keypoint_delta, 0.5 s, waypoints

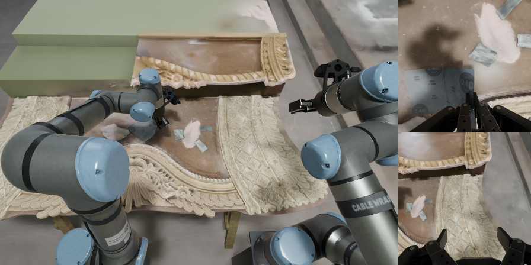R 350 561 455, -1 88 48, 100 1 1, 88. L -171 878 613, 0 100 -1, 68 -1 -73, 9. Camera 984, 1 84 55, 100 -2 0

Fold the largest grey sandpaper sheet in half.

L458463566494500507505500494
